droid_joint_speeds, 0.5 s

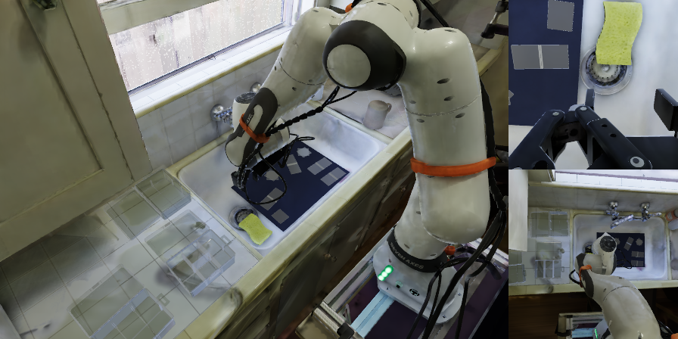R joints 24 27 -12 -132 15 158 -9, 503 93 31, -2 1 -100, -13 99 1, 61. Camera -49 565 868, 51 -46 -73, -67 -74 0

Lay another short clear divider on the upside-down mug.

[-0.16, 0.08, -0.04, 0.05, 0.18, 0.03, 0.13, 0.31]
